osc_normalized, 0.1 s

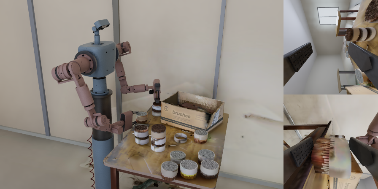R 222 180 30, 25 96 -11, 4 10 99, 81. L 437 52 285, 32 -95 1, 1 0 -100, 82. Camera 941 -1679 953, -32 88 -34, 94 34 0

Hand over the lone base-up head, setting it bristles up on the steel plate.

[-0.001, 0.014, 0.009, 0.000, 0.000, 0.000, -1.00, 0.000, 0.000, 0.000, 0.000, 0.000, 0.000, -1.00]
